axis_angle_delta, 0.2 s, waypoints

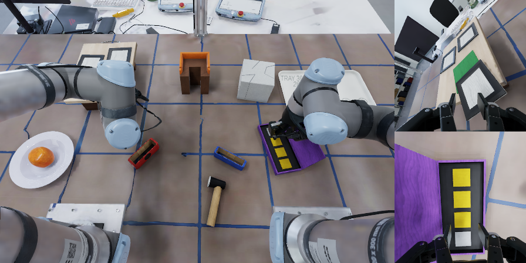R 363 -291 69, 0 0 -100, -21 98 0, 46. L 452 324 166, 74 48 -47, -1 -69 -72, 37. Camera 4 -2 725, 49 2 -87, 2 -100 -1

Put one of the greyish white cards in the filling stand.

right position: 0.1 0.0 0.0; rotation: -0.81 0.14 -0.56 0.2; gripper: 4.6
left position: -0.4 -0.1 0.1; rotation: 0.84 -0.23 -0.49 1.8; gripper: 3.6
